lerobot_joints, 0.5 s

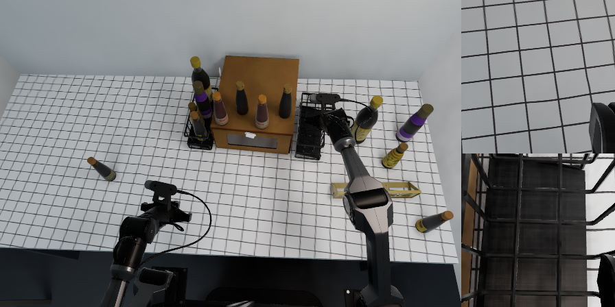R joints 15 137 -125 -9 52 22, 583 -183 89, 50 -4 -86, -6 -100 1, 2. L joints -7 50 -37 -6 50 7, 214 273 179, 52 -8 -85, -15 -99 0, 0. Camera -6 2 1029, 42 13 -90, 11 -99 -10
{"right_j1.pos": 15.3, "right_j2.pos": 137.1, "right_j3.pos": -124.6, "right_j4.pos": -9.3, "right_j5.pos": 52.0, "right_j6.pos": 22.0, "right_grip.pos": 2, "left_j1.pos": -6.9, "left_j2.pos": 50.1, "left_j3.pos": -36.5, "left_j4.pos": -5.5, "left_j5.pos": 49.6, "left_j6.pos": 7.0, "left_grip.pos": 0}

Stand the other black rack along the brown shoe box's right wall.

{"right_j1.pos": 16.4, "right_j2.pos": 138.6, "right_j3.pos": -123.9, "right_j4.pos": -11.5, "right_j5.pos": 48.3, "right_j6.pos": 23.6, "right_grip.pos": 0, "left_j1.pos": -6.9, "left_j2.pos": 50.1, "left_j3.pos": -36.5, "left_j4.pos": -5.5, "left_j5.pos": 49.6, "left_j6.pos": 7.0, "left_grip.pos": 0}
